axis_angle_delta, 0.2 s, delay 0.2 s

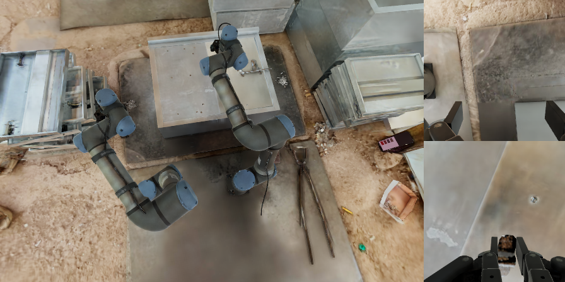R 641 -216 356, 5 1 -100, 46 -89 1, 22. L 323 338 354, -5 7 -100, 100 -2 -5, 86. Camera -110 -13 1374, 30 -9 -95, -11 -99 5

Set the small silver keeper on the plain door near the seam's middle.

right position: 4.3 8.4 -3.1; rotation: 0.04 -0.03 -1.00 3.2; gripper: 0.0
left position: 0.0 0.0 0.0; rotation: -0.25 -0.47 -0.85 0.1; gripper: 8.6
